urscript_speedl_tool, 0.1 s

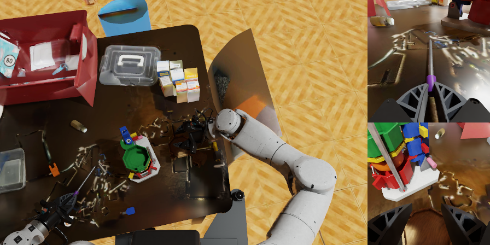R -36 1089 378, -76 65 3, 7 4 100, 43. L -452 1184 175, 42 52 74, 87 0 -49, 14. Camera 1194, -1 92 38, 100 1 0

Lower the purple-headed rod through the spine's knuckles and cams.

speedl(in_tool([0.000, 0.000, 0.000, 0.00, 0.00, 0.00]), a=5) # right
rq_move(134) # right
speedl(in_tool([0.045, -0.001, -0.020, 0.00, 0.00, 0.00]), a=5) # left
rq_move(255) # left
